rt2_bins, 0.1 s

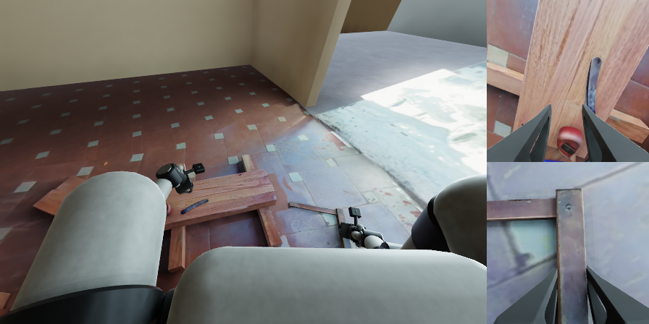R 405 -446 18, 52 -10 -85, -21 -98 -1, 34. L 504 315 206, 20 -10 -98, -82 -56 -11, 39. Base. Camera 67 59 839, 69 0 -72, 1 -100 1

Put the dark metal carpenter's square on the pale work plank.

0 129 129 129 129 128 127 255 128 128 128 128 128 128 139 128 128 128
